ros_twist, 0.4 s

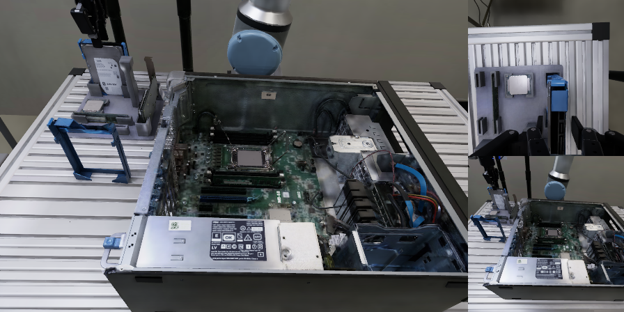R 57 -402 162, -1 1 -100, -100 6 1, 38. Camera 757 -111 482, -69 6 -72, 3 100 5

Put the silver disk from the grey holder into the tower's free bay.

twist: {linear: {x: 0.000, y: 0.000, z: -0.011}, angular: {x: 0.00, y: 0.00, z: 0.00}}
gripper: {position: 0.038}
